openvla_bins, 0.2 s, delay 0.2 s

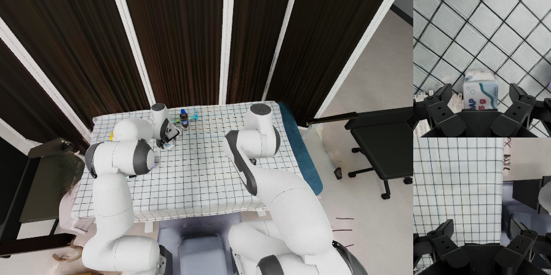R 183 98 983, 2 59 81, 7 80 -59, 85. L -234 37 1355, 2 58 81, -72 58 -39, 85. Camera 1167, -2 -57 -82

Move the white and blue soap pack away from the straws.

128 128 128 128 128 128 255 128 131 131 128 128 128 255
